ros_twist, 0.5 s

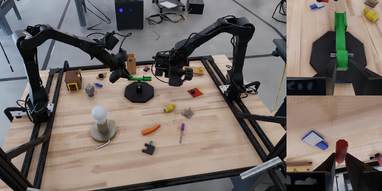R 156 -181 64, 53 -4 -85, 25 96 10, 13. L 136 51 111, -12 -69 -72, -99 17 0, 16. Camera -659 95 726, 72 -11 -69, -15 -99 0

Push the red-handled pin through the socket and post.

right_twist: {linear: {x: -0.053, y: 0.025, z: 0.007}, angular: {x: 0.10, y: -0.03, z: 0.03}}
right_gripper: {position: 0.000}
left_twist: {linear: {x: 0.000, y: 0.000, z: 0.000}, angular: {x: 0.00, y: 0.00, z: 0.00}}
left_gripper: {position: 0.000}
